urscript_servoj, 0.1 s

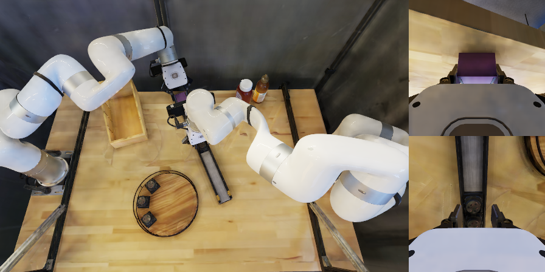R joints 63 59 -85 62 63 71 22, 68 -58 93, 1 1 -100, -33 94 1, 48. L joints 30 62 29 115 -60 90 -39, 325 28 27, -63 -22 -74, 34 -94 0, 54. Camera -285 -63 890, 43 -1 -90, -4 -100 -1
servoj([1.0917, 1.0259, -1.4796, 1.0773, 1.1051, 1.2312, 0.3849]) # right
rq_move(118) # right
servoj([0.5243, 1.0755, 0.5094, 2.0083, -1.0509, 1.5644, -0.6851]) # left
rq_move(100) # left

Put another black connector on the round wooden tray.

servoj([1.0706, 1.0468, -1.4261, 1.0492, 1.1468, 1.1930, 0.3541]) # right
rq_move(115) # right
rq_move(219) # left
